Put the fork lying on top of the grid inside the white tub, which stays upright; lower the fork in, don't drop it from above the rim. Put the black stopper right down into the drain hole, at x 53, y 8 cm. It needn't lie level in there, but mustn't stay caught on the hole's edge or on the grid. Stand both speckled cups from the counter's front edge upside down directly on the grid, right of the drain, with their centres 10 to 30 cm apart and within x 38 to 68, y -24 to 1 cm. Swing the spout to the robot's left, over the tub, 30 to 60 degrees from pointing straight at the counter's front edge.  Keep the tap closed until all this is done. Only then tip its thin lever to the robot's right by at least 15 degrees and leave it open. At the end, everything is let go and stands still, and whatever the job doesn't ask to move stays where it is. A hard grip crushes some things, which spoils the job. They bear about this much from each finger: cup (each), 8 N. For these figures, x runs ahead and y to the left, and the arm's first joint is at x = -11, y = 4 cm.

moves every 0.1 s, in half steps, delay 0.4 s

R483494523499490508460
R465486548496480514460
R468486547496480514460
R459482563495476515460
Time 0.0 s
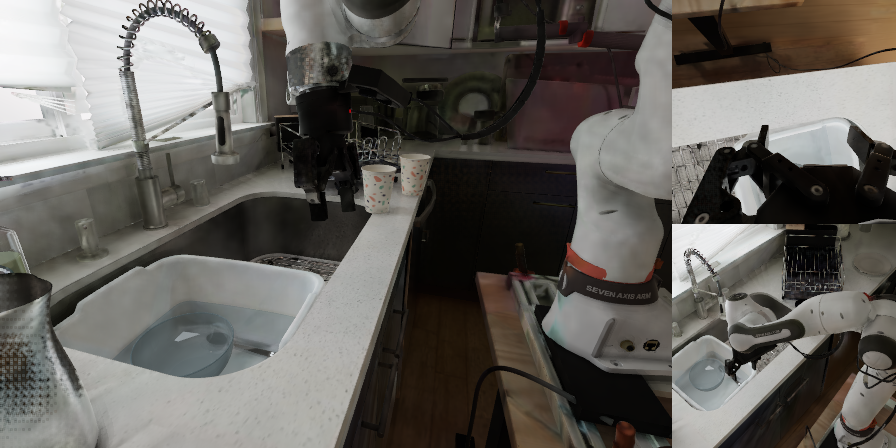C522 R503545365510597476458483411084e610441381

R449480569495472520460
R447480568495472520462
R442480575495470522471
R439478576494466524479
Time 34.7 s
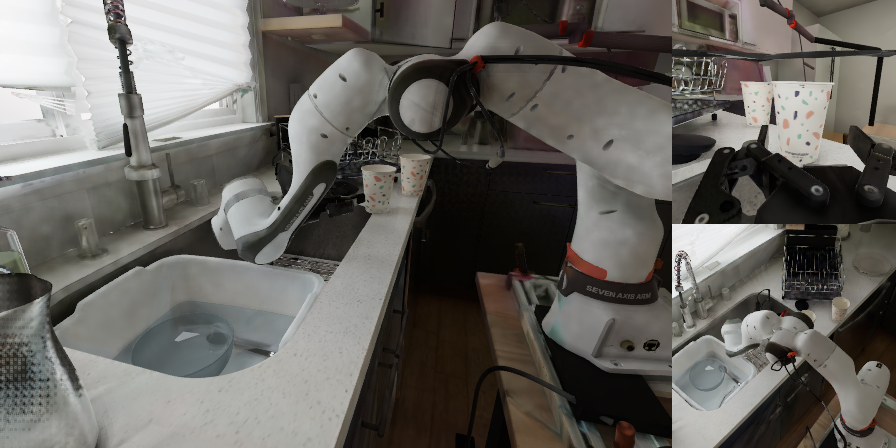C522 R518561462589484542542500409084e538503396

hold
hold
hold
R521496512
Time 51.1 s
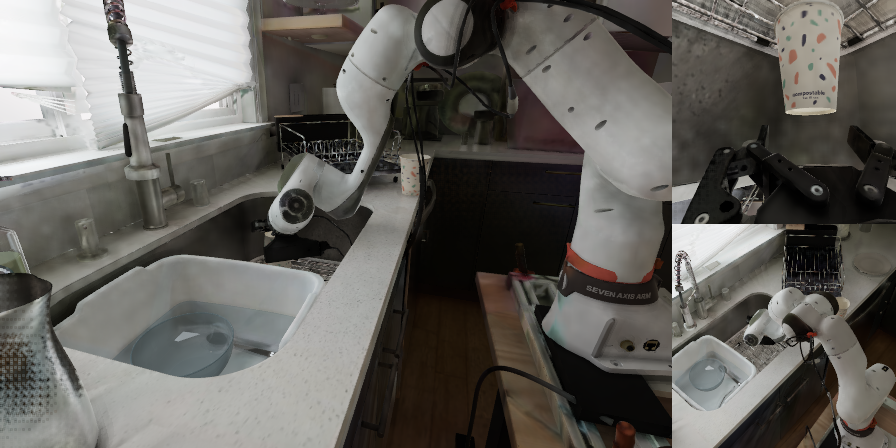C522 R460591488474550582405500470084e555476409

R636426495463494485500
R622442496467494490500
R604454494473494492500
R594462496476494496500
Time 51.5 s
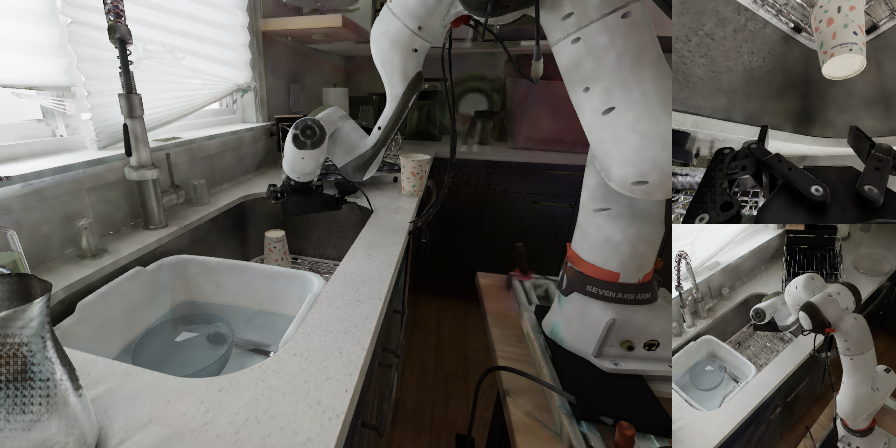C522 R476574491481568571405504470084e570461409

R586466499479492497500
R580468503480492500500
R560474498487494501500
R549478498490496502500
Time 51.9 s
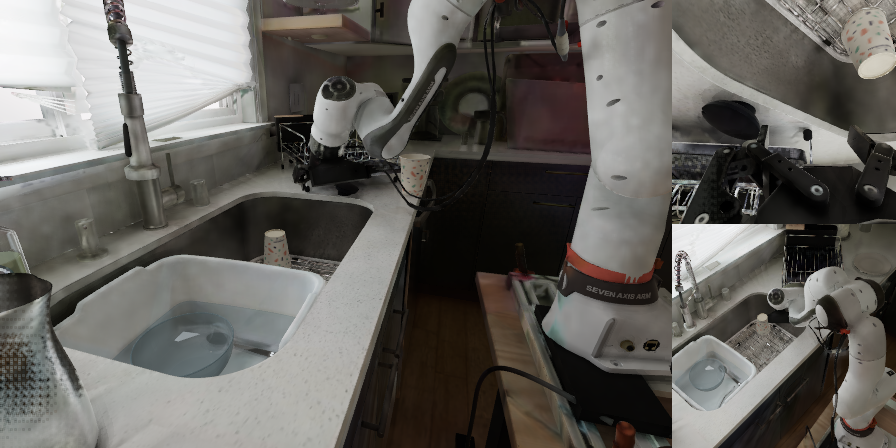C522 R492567494484578561405505468084e583452408

R541482497492496503500
R536484499491496505500
R533484500491496505500
R530484501494498504500
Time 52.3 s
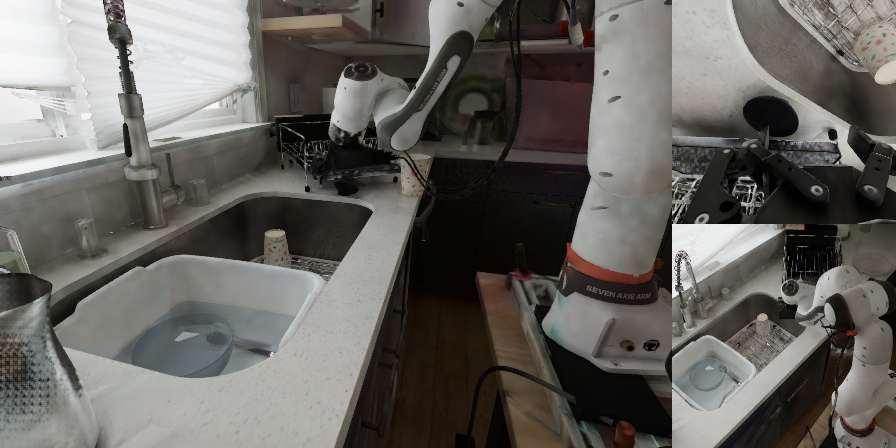C522 R502564497483582555406504465084e590449406

R524484500494498504500
R521482498494498504500
R521482498496498505500
R522482501496498505500
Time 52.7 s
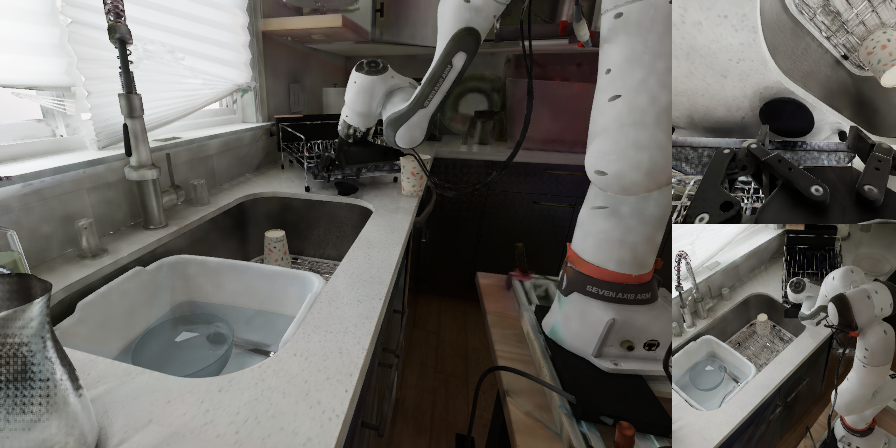C522 R507564498483584552407503464084e592448406

R518484499
R512484497
R507486494
R503486493
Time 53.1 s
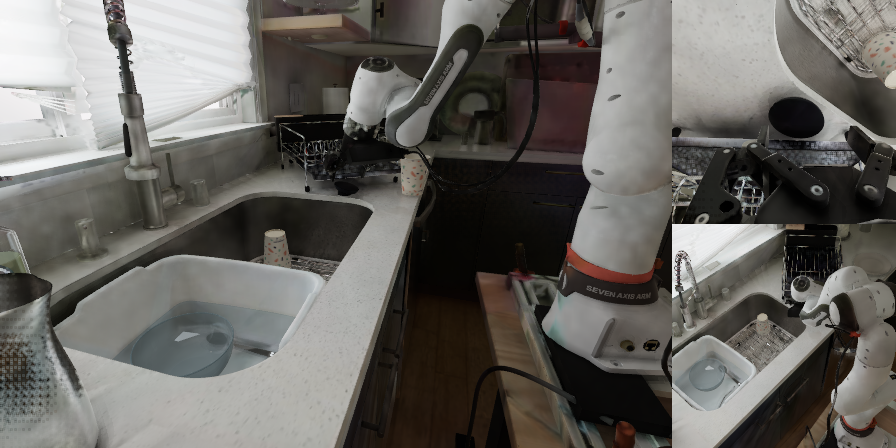C522 R510564499482585550407502464084e593448405

R502486495
R502486495
R504486495
R503490497
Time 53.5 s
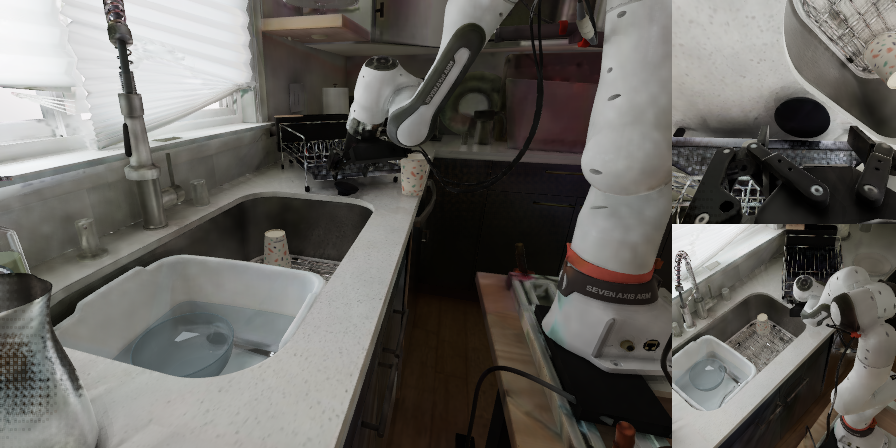C522 R511563499482585550407502463084e594447405

R503494497
hold
hold
R499504502
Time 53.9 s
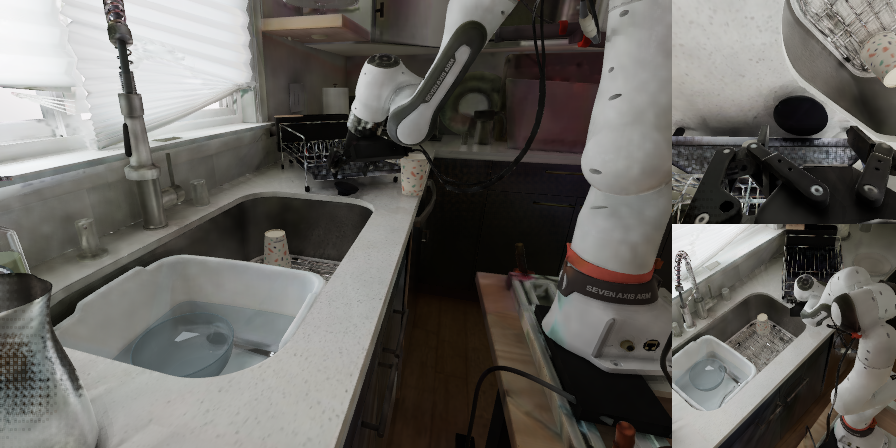C522 R511562498481585549407500463084e595447404

R498502504
R498502504
R498502504
R497502503
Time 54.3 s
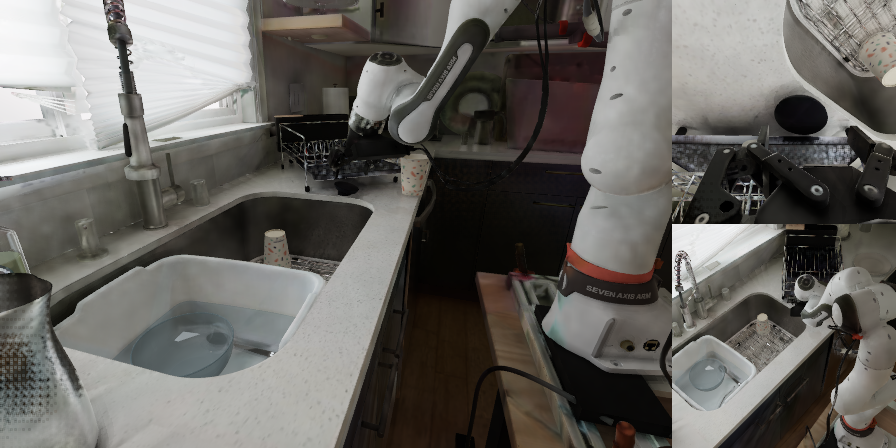C522 R511562498480585549407500463084e595447405

R497502503
R497502503
R495524515
R494546528
R493556536
R489558539
R485554539
R480548535
R479540532
R480536530
R483524523502502501466
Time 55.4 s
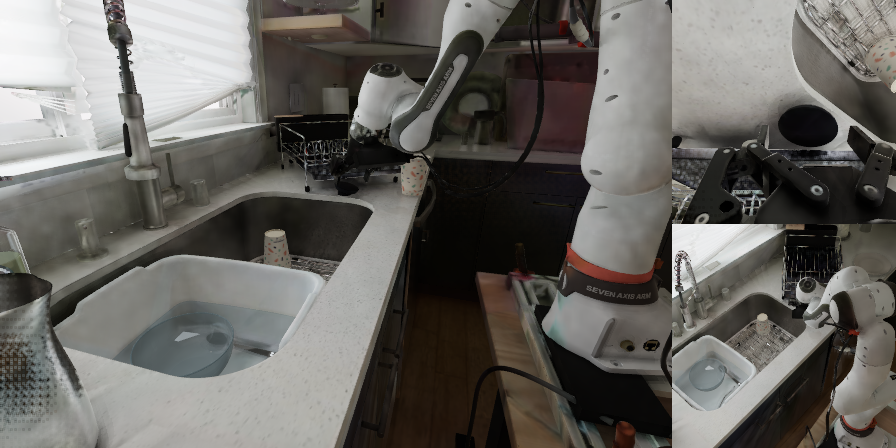C522 R512569501480585548408500462084e592449409

R484516517502502501466
R486508511502502501469
R490504508502502501478
R490504507502502501478
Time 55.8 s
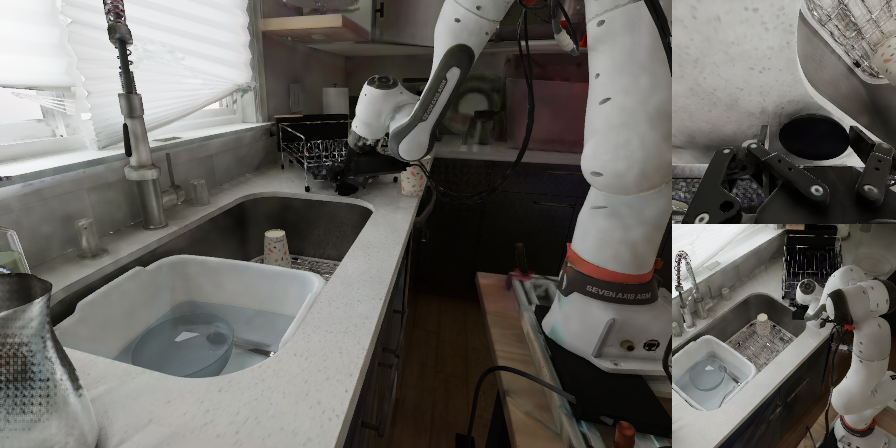C522 R511574505480586548408500462082e589452413

R490504507502502501478
R493504506
R494504504
R497504501
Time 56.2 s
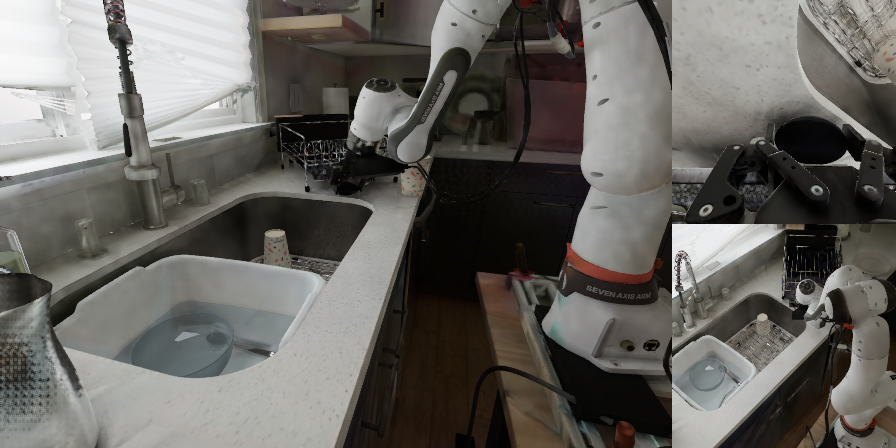C522 R510575505480586548408500462073e588453414

R498504499
R505506485
R512508468
R519508454
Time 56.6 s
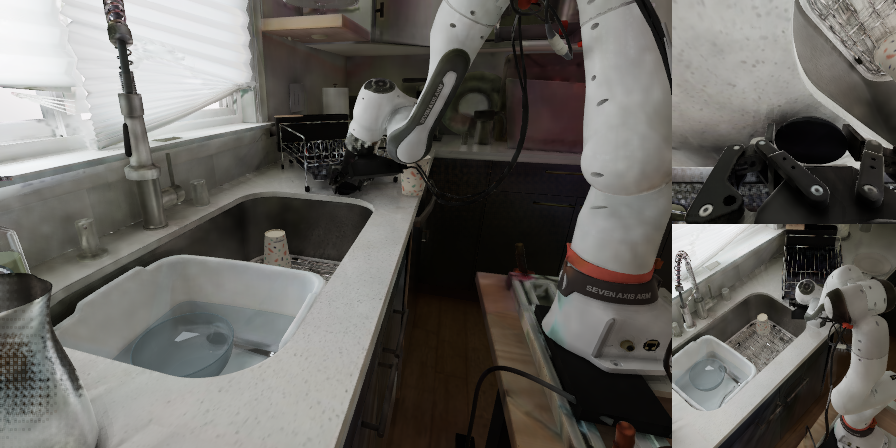C522 R509575506480585549407500462073e587453414

R523508438
R528498427
R534486421
R533454427
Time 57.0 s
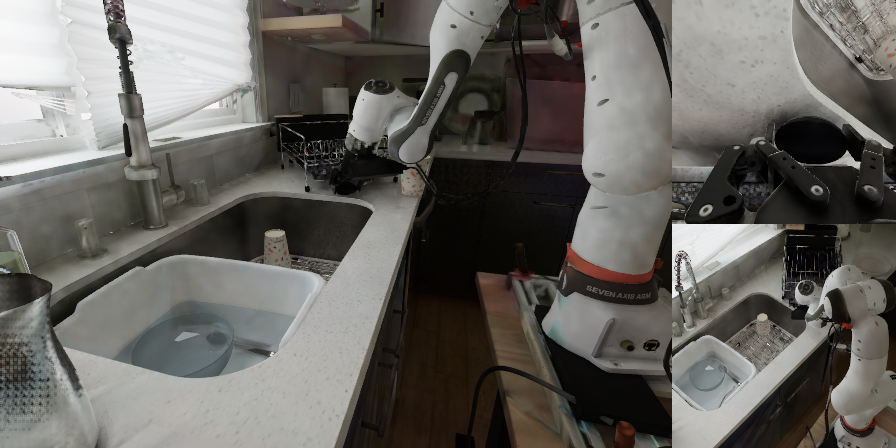C522 R509575506480584550407500462073e587453414

R532420438
R529424456
R530440467
R532466473
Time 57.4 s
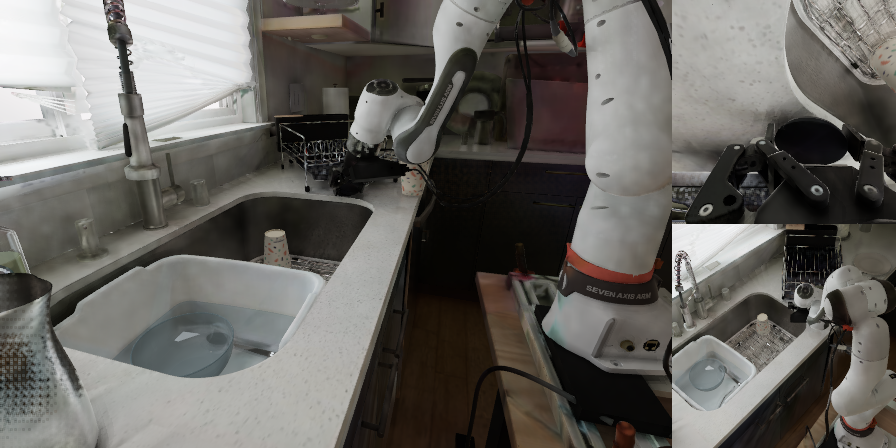C522 R510574500480584549407500462072e589451411

R530486478498498495490
R526492481498498495490
R523492484
R519488487
